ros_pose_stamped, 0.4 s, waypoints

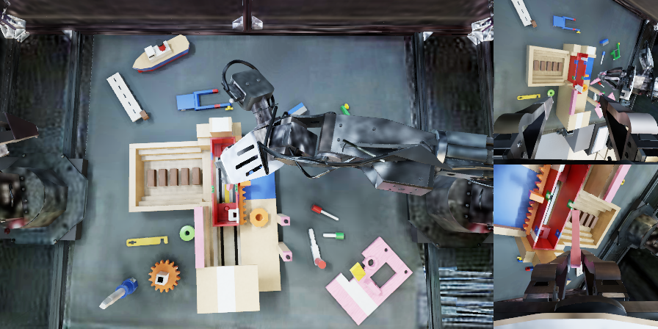R 68 25 211, 2 58 -81, -46 73 51, 11. L 59 255 393, 12 -49 -86, 19 -84 50, 61. Camera 0 1 699, 12 0 -99, 1 -100 0
right_pose: {position: {x: 0.0677, y: 0.0255, z: 0.2108}, orientation: {x: -0.221, y: 0.927, z: 0.294, w: 0.079}}
right_gripper: {position: 0.0110}
left_pose: {position: {x: 0.0593, y: 0.2550, z: 0.3934}, orientation: {x: 0.959, y: 0.107, z: 0.033, w: 0.259}}
left_gripper: {position: 0.0612}

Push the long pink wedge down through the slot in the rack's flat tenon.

right_pose: {position: {x: 0.0268, y: 0.0335, z: 0.2214}, orientation: {x: -0.426, y: 0.847, z: 0.284, w: 0.143}}
right_gripper: {position: 0.0000}
left_pose: {position: {x: 0.0593, y: 0.2550, z: 0.3932}, orientation: {x: 0.959, y: 0.108, z: 0.033, w: 0.259}}
